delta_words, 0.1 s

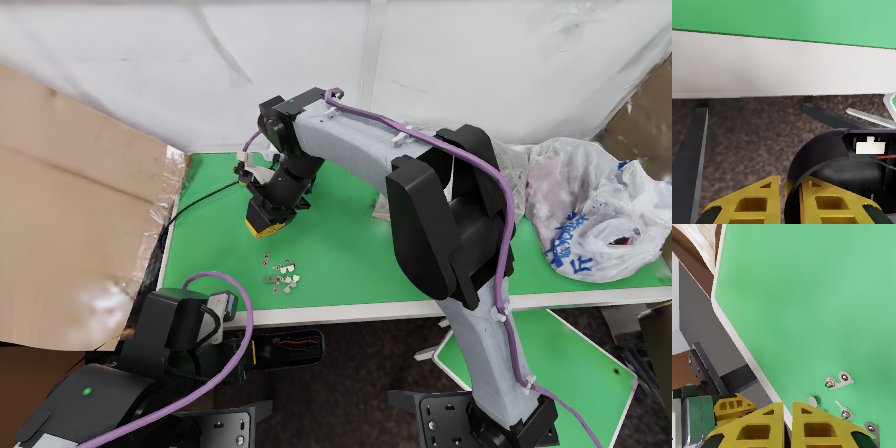R -125 486 237, -54 72 -44, 54 70 47, 0. L -139 546 42, 32 92 24, 93 -35 9, 5. Camera 561, 2 89 46, 100 -3 0

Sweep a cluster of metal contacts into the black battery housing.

R left 5 up 1 near 10 tipnear 3 ccw 1 tipleft 1 L right 5 down 1 away 5 tipaway 2 cw 1 tipright 2 close 5
